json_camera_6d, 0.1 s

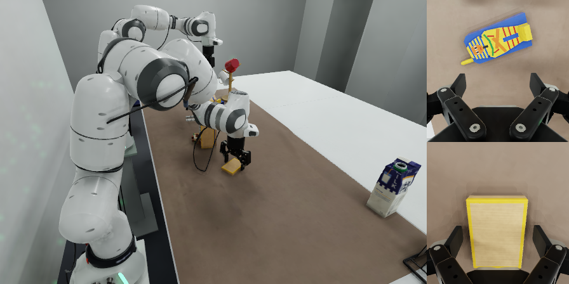R 94 108 1033, 0 85 53, 75 36 -56, 87. L -33 -472 1531, 0 85 53, 39 49 -78, 87. Camera 647, 0 -85 -53
{"right": {"position": [0.094, 0.108, 1.033], "rotation": [0.662, -0.397, 0.636, 0.750, 0.356, -0.558], "gripper": 0.087}, "left": {"position": [-0.033, -0.472, 1.531], "rotation": [0.921, -0.201, 0.333, 0.388, 0.486, -0.783], "gripper": 0.087}}

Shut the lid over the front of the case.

{"right": {"position": [0.094, 0.107, 1.031], "rotation": [0.664, -0.397, 0.634, 0.748, 0.354, -0.561], "gripper": 0.083}, "left": {"position": [-0.033, -0.472, 1.531], "rotation": [0.922, -0.200, 0.333, 0.388, 0.486, -0.783], "gripper": 0.087}}
